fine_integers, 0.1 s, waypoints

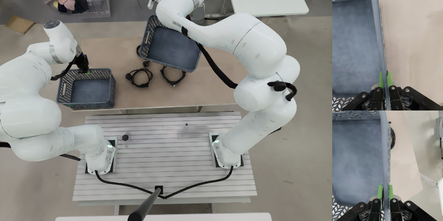R 537 -96 360, 30 -11 -95, 88 -35 32, 7. L 436 443 124, 0 0 -100, 100 -1 0, 7. Camera -189 -27 988, 37 0 -93, -4 -100 -2
53654,-9619,35980,23678,16102,2706,685,43587,44280,12420,22373,22046,3,673

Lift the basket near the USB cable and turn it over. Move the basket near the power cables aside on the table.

53170,-7827,37360,23635,16027,2689,34,43695,44288,11902,22543,21877,3,11
